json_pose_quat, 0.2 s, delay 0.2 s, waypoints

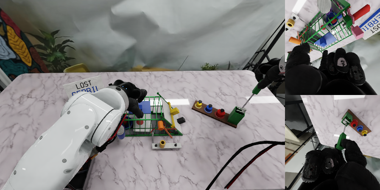R 575 -447 247, 9 16 -98, -85 52 0, 16, tips 3 -134 193, -3 -166 192, 4 -124 128, 12 -119 122, 28 -129 114. L 485 15 204, 2 -34 -94, 100 5 1, 48, tips -37 127 189, -35 183 188, -11 135 117, 3 131 110, 8 131 91. Camera 160 -9 615, 69 1 -73, 2 -100 1
{"right": {"position": [0.575, -0.447, 0.247], "rotation": [0.079, -0.488, 0.868, 0.046], "gripper": 0.016, "thumb": [0.003, -0.134, 0.193], "index": [-0.003, -0.166, 0.192], "middle": [0.004, -0.124, 0.128], "ring": [0.012, -0.119, 0.122], "little": [0.028, -0.129, 0.114]}, "left": {"position": [0.485, 0.015, 0.204], "rotation": [0.129, 0.679, 0.713, -0.118], "gripper": 0.048, "thumb": [-0.037, 0.127, 0.189], "index": [-0.035, 0.183, 0.188], "middle": [-0.011, 0.135, 0.117], "ring": [0.003, 0.131, 0.110], "little": [0.008, 0.131, 0.091]}}

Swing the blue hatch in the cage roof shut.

{"right": {"position": [0.575, -0.447, 0.235], "rotation": [0.074, -0.488, 0.868, 0.046], "gripper": 0.000, "thumb": [0.003, -0.135, 0.193], "index": [-0.003, -0.167, 0.192]}, "left": {"position": [0.485, 0.016, 0.204], "rotation": [0.124, 0.678, 0.714, -0.124], "gripper": 0.050, "thumb": [-0.036, 0.128, 0.188], "index": [-0.034, 0.182, 0.187]}}
